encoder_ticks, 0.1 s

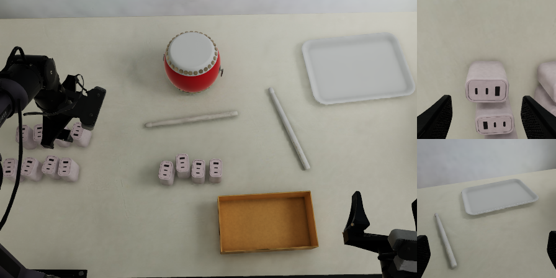R joints -10 0 0 3 21 3, 177 -310 209, 96 -4 -26, -6 -100 -6, 100. L joints -1 108 -72 1 57 100, 352 318 84, 0 1 -100, -99 15 0, 61. Camera 17 -13 858, 38 3 -93, 5 -100 -1
1935,2044,2045,2084,2282,2078,100,2035,3279,1232,2058,2693,3185,61

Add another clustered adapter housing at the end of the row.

1935,2044,2045,2084,2282,2078,100,2034,3290,1247,2061,2664,3180,62
